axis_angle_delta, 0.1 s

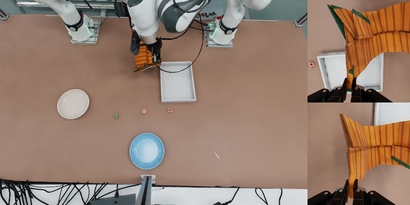R 165 -92 253, 2 1 -100, 100 7 2, 12. L 369 50 253, -2 22 -97, -100 5 3, 12. Camera 838 24 930, -32 0 -95, -2 100 1

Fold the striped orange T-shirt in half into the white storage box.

right position: 3.6 4.6 1.2; rotation: -0.59 0.80 0.04 1.7; gripper: 0.0
left position: 4.2 4.3 1.4; rotation: -0.03 -0.59 0.80 1.8; gripper: 0.0
